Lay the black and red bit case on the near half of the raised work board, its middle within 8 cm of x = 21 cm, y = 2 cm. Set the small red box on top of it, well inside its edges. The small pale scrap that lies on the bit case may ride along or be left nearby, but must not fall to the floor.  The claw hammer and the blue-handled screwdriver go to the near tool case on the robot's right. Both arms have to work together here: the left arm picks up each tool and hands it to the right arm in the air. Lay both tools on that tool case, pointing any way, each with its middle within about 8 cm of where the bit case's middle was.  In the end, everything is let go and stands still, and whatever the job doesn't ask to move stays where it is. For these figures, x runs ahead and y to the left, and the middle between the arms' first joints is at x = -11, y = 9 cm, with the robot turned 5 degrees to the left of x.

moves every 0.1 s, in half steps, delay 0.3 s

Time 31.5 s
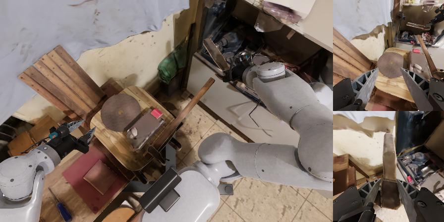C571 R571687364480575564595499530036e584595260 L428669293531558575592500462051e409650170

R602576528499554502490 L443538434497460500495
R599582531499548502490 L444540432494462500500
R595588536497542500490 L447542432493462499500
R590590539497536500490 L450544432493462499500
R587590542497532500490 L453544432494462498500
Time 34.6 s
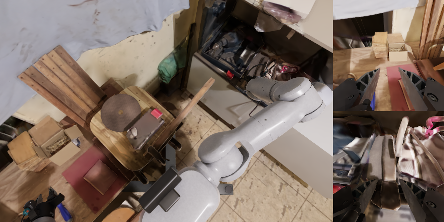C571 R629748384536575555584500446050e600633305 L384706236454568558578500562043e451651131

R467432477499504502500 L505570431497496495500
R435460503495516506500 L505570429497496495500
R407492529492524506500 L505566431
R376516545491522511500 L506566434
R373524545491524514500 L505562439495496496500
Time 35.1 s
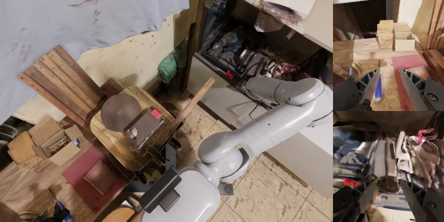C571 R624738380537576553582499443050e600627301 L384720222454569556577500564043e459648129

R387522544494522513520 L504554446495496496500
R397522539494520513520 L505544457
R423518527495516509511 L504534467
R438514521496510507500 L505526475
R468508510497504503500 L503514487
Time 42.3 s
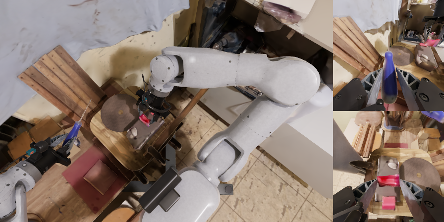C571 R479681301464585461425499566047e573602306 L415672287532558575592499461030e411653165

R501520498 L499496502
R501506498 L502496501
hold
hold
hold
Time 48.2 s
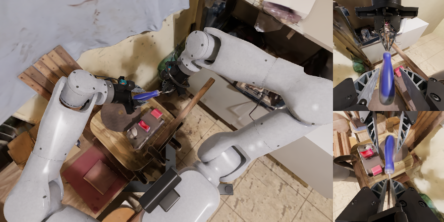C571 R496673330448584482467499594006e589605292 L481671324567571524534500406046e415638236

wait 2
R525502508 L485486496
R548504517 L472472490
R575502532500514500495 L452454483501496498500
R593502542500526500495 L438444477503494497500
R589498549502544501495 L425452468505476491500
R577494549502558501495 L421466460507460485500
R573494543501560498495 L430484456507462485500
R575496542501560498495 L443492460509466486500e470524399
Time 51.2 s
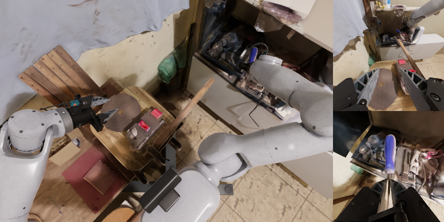C571 R606711382522583552592500461006e598613285 L454658311561559553565500424046e404639203

R546586567499526502495
R535590555499518502495
R520594532497510500495
R510592519
R505574507
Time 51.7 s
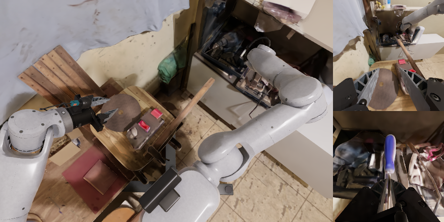C571 R621728400534583544579500439006e600631305 L454658311561559553565500424046e404638203

R504556501
R503542500
R503538497
R501522498
R503508497
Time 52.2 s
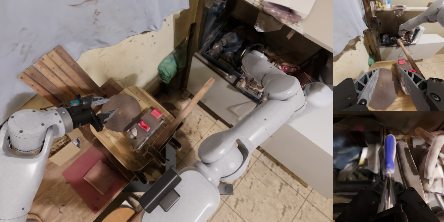C571 R623747404535584542577500436006e597645313 L454658311561559553565500424046e404638203

hold
hold
R501500498500500500514
R501500498500500500511
R501500498500500500507
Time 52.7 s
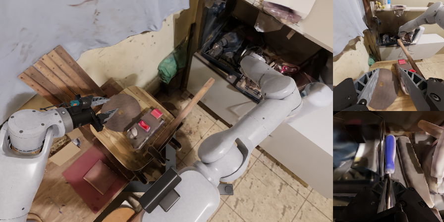C571 R623749404535584542577500436006e597647314 L454658311561559553565500424046e404638203

hold
hold
hold
R491480492
R486458486
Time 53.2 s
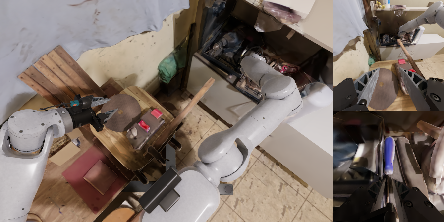C571 R624749404535584542577500436015e597646314 L454658311561559553565500424046e404638203

R482430477
R482414472
R477410468
R476410467
R481430473501502498535
R488448480501502498535e512478463
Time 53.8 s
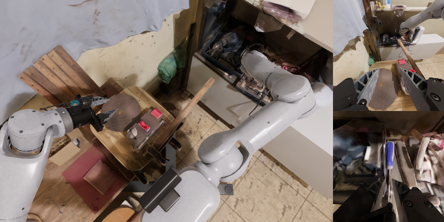C571 R618734397534584542577500436015e599635307 L454658311561559553565500424046e404638203

R495474488500500500521e512496476
R498488499502500501505
R504496501
R504500501
R506500500
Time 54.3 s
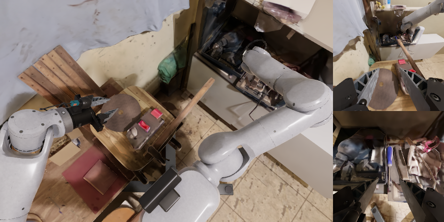C571 R614724392534584542577501436050e601627300 L454658311561559553565500424046e404638203

R506498500
hold
hold
hold
hold
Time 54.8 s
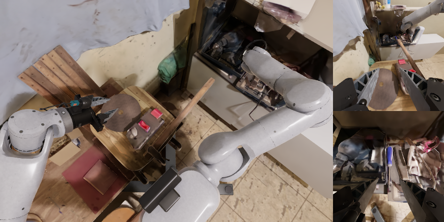C571 R614724392535584542577500436050e601627300 L454658311561559553565500424046e404638203

hold
hold
hold
hold
hold
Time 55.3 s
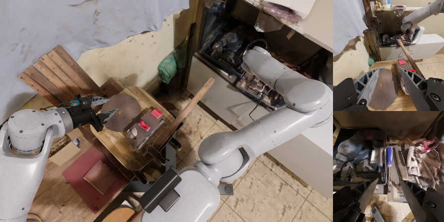C571 R614724392535584542577500436050e601627300 L454658311561559553565500424046e404638203

hold
hold
hold
hold
hold
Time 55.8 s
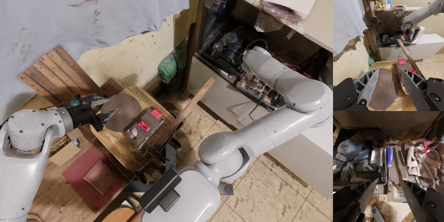C571 R614724392535584542577500436050e601627300 L454658311561559553565500424046e404638203

done
